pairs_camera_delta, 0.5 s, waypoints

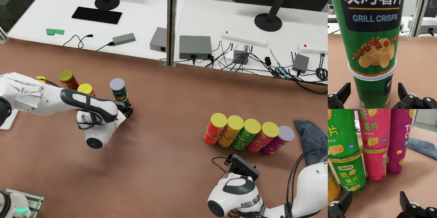R 389 244 1041, 60 -32 73, 74 59 -34, 88. L -228 -30 1211, 18 -51 84, 98 17 -11, 88. Camera 1083, 0 -50 -86

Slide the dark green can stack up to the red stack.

R: position x=+0 y=-1 z=-1 rotation rx=+0.1 ry=+0.2 rz=-0.3 grip=+1 | L: position x=+2 y=-3 z=+16 rotation rx=-0.8 ry=+0.0 rz=+0.4
